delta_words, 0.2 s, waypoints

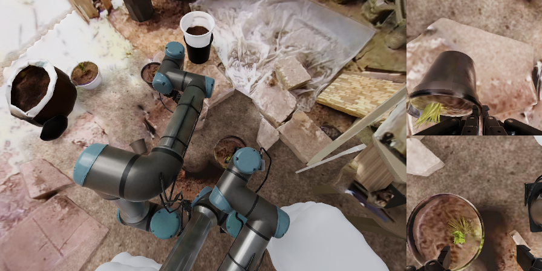R 131 860 122, 2 100 8, -8 8 -99, 87. L -151 921 487, -15 98 -12, -82 -19 -54, 6. Camera 1095, 0 96 29, 100 0 0

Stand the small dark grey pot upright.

R right 0 open 1 L left 13 up 5 near 11 tipaway 5 cw 5 tipright 1 close 6
